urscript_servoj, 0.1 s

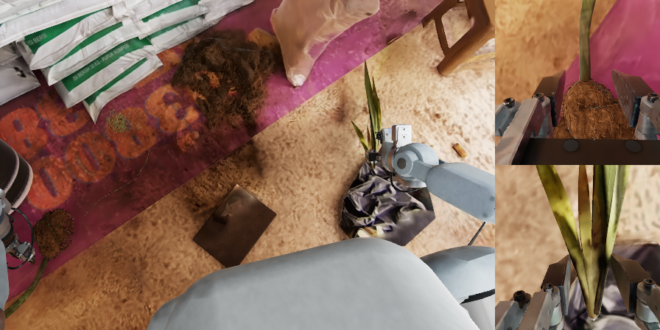R joints -61 21 -18 92 93 -20 27, 345 -444 88, 34 -7 -94, -19 -98 0, 36. L joints 57 -36 -20 -65 -134 -47 -88, 258 629 143, -32 18 -93, 52 85 -1, 42. Camera 110 21 1199, 25 -6 -97, -23 -97 0
servoj([-1.0626, 0.3723, -0.3063, 1.6125, 1.6209, -0.3443, 0.4732]) # right
rq_move(165) # right
servoj([1.0023, -0.6323, -0.3483, -1.1386, -2.3367, -0.8129, -1.5279]) # left
rq_move(150) # left

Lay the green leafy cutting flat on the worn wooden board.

servoj([-1.0877, 0.3551, -0.3251, 1.6577, 1.5860, -0.3317, 0.4592]) # right
rq_move(255) # right
rq_move(149) # left
